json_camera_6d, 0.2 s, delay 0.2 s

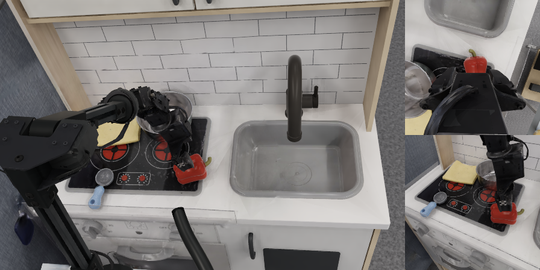R -32 29 836, 40 53 75, 14 77 -62, 56. Camera 794, -15 -63 -76
{"arm": {"position": [-0.032, 0.029, 0.836], "rotation": [0.907, -0.349, -0.235, 0.136, 0.772, -0.621], "gripper": 0.056}}

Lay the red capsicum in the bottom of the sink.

{"arm": {"position": [-0.031, 0.034, 0.836], "rotation": [0.909, -0.346, -0.232, 0.129, 0.764, -0.632], "gripper": 0.056}}
